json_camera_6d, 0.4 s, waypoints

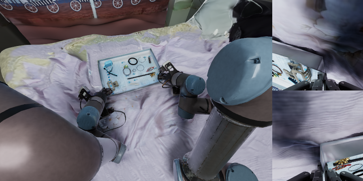R 159 -101 842, -28 -27 92, -96 12 -26, 5. L -186 -2 791, -3 -36 93, -90 41 13, 4. Camera 785, 0 -41 -91
{"right": {"position": [0.159, -0.101, 0.842], "rotation": [0.039, 0.956, 0.291, -0.959, 0.118, -0.258], "gripper": 0.005}, "left": {"position": [-0.186, -0.002, 0.791], "rotation": [0.430, 0.838, 0.336, -0.902, 0.411, 0.130], "gripper": 0.004}}

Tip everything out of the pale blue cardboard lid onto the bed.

{"right": {"position": [0.160, -0.104, 0.829], "rotation": [0.033, 0.957, 0.290, -0.958, 0.113, -0.265], "gripper": 0.000}, "left": {"position": [-0.187, -0.006, 0.774], "rotation": [0.421, 0.845, 0.331, -0.906, 0.407, 0.114], "gripper": 0.000}}
